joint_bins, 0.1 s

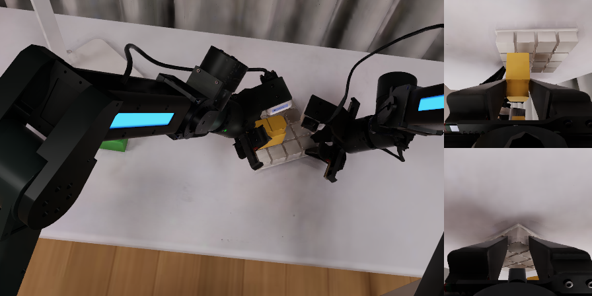R joints -11 128 69 -21 -32 -74, 408 -225 19, 23 51 -83, -92 40 -1, 26. L joints -36 130 80 -1 24 27, 397 -119 84, 23 -67 -71, 95 33 0, 29. Camera 13 9 739, 47 -7 -88, 1 -100 9

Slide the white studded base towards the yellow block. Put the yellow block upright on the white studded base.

129 130 131 124 127 124 0 128 129 129 129 126 126 0
